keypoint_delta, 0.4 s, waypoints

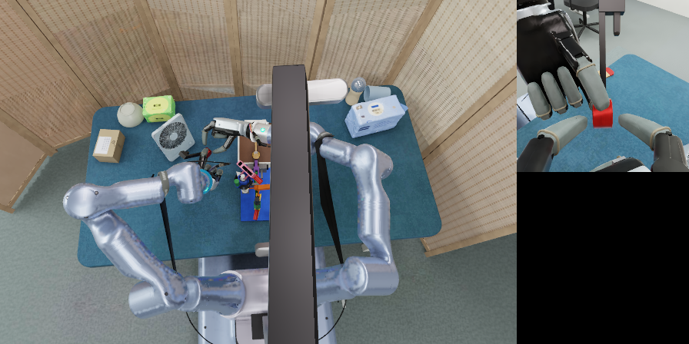R -156 920 453, -62 46 -64, -73 -6 68, 29, tips 3 73 131, 5 125 138, -7 87 84, -25 86 81, -44 91 80. L -168 933 439, 7 9 99, -17 98 -7, 29, tips -1 68 136, 1 121 144, 11 83 87, 29 84 82, 48 90 80. Camera 1253, 0 93 37, 100 1 0

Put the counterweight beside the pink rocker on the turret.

R511492510504502496495501505t500501500i500499500r500500500 L500500500505472502495528498t500500500i500500500m500500500
